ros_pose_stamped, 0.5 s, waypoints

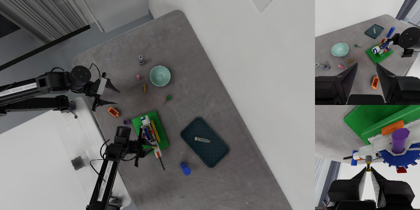R 334 -114 149, 62 -46 -63, 58 81 -1, 11. L 297 171 233, 55 -53 -65, -65 -76 7, 50. Camera 413 -17 936, 5 10 -99, 88 -47 0
right_pose: {position: {x: 0.3338, y: -0.1137, z: 0.1493}, orientation: {x: 0.274, y: 0.861, z: -0.137, w: 0.405}}
right_gripper: {position: 0.0114}
left_pose: {position: {x: 0.2969, y: 0.1715, z: 0.2334}, orientation: {x: 0.856, y: -0.301, z: 0.382, w: 0.176}}
left_gripper: {position: 0.0496}

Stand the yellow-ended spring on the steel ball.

right_pose: {position: {x: 0.3344, y: -0.1136, z: 0.1433}, orientation: {x: 0.273, y: 0.859, z: -0.140, w: 0.410}}
right_gripper: {position: 0.0000}
left_pose: {position: {x: 0.2970, y: 0.1717, z: 0.2331}, orientation: {x: 0.857, y: -0.300, z: 0.382, w: 0.175}}
left_gripper: {position: 0.0499}
